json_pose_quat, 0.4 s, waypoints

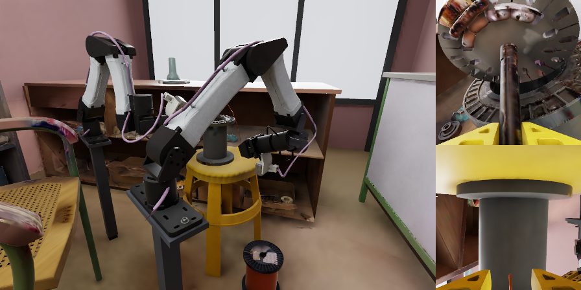R 379 -171 74, -11 92 -39, -99 -13 -4, 25. L 268 -13 167, 100 -9 0, -8 -93 -37, 14. Camera -163 -687 346, 60 73 -33, 77 -64 0
{"right": {"position": [0.379, -0.171, 0.074], "rotation": [0.376, -0.633, 0.541, 0.407], "gripper": 0.025}, "left": {"position": [0.268, -0.013, 0.167], "rotation": [0.102, -0.690, 0.163, -0.698], "gripper": 0.014}}

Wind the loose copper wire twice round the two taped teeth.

{"right": {"position": [0.380, -0.174, 0.078], "rotation": [0.375, -0.639, 0.541, 0.398], "gripper": 0.000}, "left": {"position": [0.268, -0.011, 0.163], "rotation": [0.111, -0.692, 0.170, -0.693], "gripper": 0.000}}
